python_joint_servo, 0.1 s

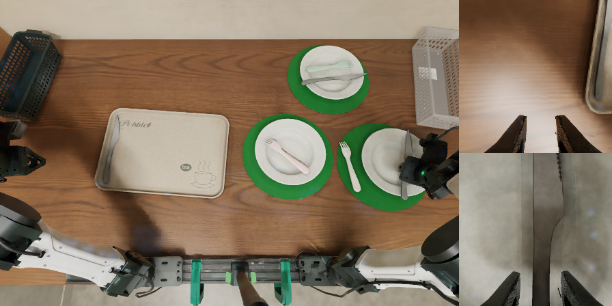R joints -45 97 49 -21 -12 -26, 267 -479 50, 40 -13 -91, -30 -95 0, 30. L joints 54 117 97 -72 21 53, 267 526 122, 27 -24 -93, 0 -97 25, 23. Camera 63 34 785, 33 -1 -95, 0 -100 1
right.servo_j([-0.792, 1.688, 0.860, -0.359, -0.209, -0.459])
right.gripper.move(0.030)
left.servo_j([0.934, 2.046, 1.689, -1.254, 0.366, 0.931])
left.gripper.move(0.023)

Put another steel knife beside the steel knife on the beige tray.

right.gripper.move(0.025)
left.gripper.move(0.022)
